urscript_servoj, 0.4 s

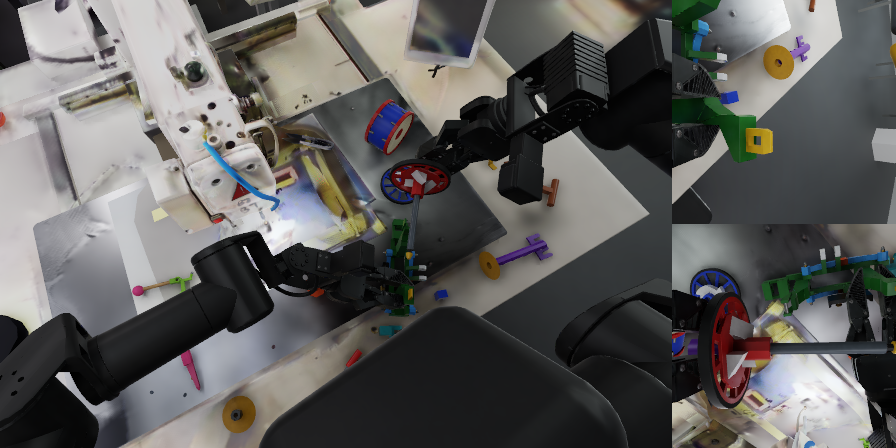R joints 25 -71 -38 -129 2 -21 79, 360 -271 229, 29 36 -89, 57 68 46, 20. L joints -67 26 -98 -106 41 14 -40, 212 -174 68, -47 -72 -51, -84 54 2, 23. Camera 137 14 757, 35 -19 -92, -47 -88 0
servoj([0.4424, -1.2399, -0.6655, -2.2547, 0.0342, -0.3626, 1.3830]) # right
rq_move(208) # right
servoj([-1.1705, 0.4492, -1.7121, -1.8426, 0.7119, 0.2393, -0.6894]) # left
rq_move(202) # left

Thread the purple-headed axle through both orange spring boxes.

rq_move(255) # right
servoj([-1.2607, 0.6323, -1.6228, -1.9876, 0.8361, 0.2461, -0.7587]) # left
rq_move(255) # left
